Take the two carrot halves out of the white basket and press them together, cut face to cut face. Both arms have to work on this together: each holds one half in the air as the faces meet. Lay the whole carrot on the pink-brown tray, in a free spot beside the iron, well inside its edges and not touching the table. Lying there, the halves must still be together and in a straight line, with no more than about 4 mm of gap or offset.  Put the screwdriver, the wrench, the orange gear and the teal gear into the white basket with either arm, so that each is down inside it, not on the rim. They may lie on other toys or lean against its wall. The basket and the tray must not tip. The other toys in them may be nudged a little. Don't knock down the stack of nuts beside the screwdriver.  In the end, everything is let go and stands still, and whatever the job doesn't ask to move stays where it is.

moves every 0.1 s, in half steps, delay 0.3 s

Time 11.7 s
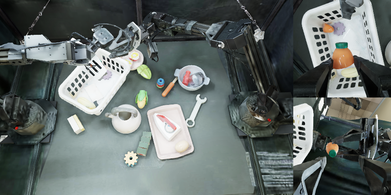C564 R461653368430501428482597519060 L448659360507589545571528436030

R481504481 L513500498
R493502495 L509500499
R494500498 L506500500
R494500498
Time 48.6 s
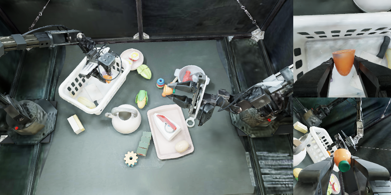C564 R511658332403501524487584447028 L454691364532591475448495415027

R504506499 L601430429527482507490
R503506497 L605446429527474501490
R503504497 L610454428527470495490
R503504499 L612462429525468488490
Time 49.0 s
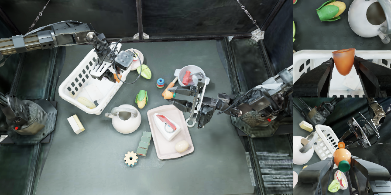C564 R512661331404505526489581442028 L468673353524596488457500410027

R503502499 L613464431526464481490
L595472446522470480490
L575476460518476479490
L541482485511486487490
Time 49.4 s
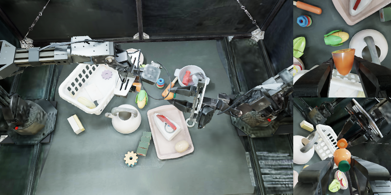C564 R512662331403505525489581443028 L488666339527596508476514404027

L520484503505494491490
L507488511502496494490
L504488512502496494490
L504490512
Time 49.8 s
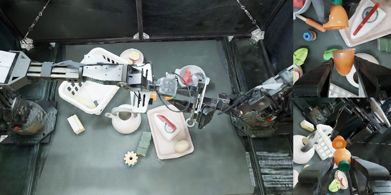C564 R512662331403506525490581443028 L499665331533592519489524403027

L502490511
L503490510
L502492507
L500492506
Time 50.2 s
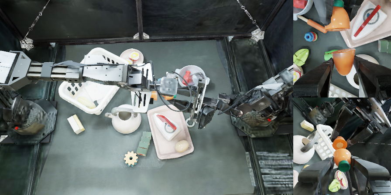C564 R512662331403505525490581443027 L500664331534592520490524403027

L501492504
L499492502
L500492500
L500496500
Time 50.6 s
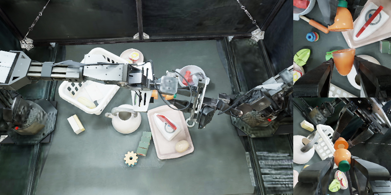C564 R512662331403505525490581443027 L500664332535592520491525404027

L498496499
L500496500
hold
hold
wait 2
